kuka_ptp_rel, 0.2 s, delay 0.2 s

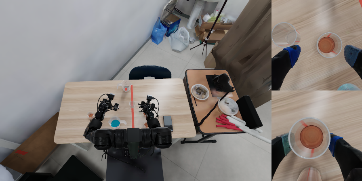R joints 22 2 -17 52 17 -27 -34, 387 -144 48, 56 -16 -81, -26 -97 1, 49. L joints -23 -33 31 73 -36 -9 44, 376 166 104, 53 -24 -82, -41 -91 0, 70. Camera -171 5 1276, 50 -3 -87, -3 -100 2

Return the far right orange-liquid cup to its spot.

R: PTP_REL {A1 0.02, A2 0.09, A3 0.01, A4 0.13, A5 -0.03, A6 -0.02, A7 -0.15}
R: GRIP(46.1)
